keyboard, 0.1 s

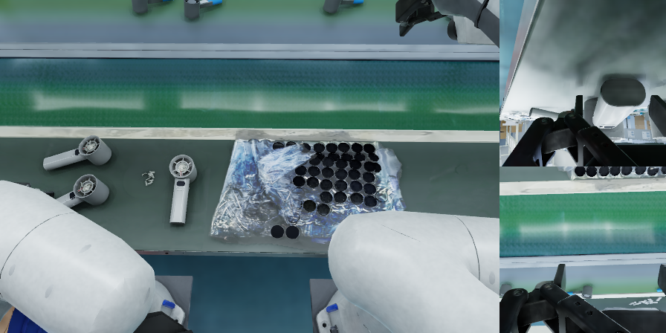R 276 321 464, -1 88 47, -100 -3 4, 88. L -459 698 360, 76 52 38, -42 -4 90, 66. Camera 717, -1 83 56, 100 1 0

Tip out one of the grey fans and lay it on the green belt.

-
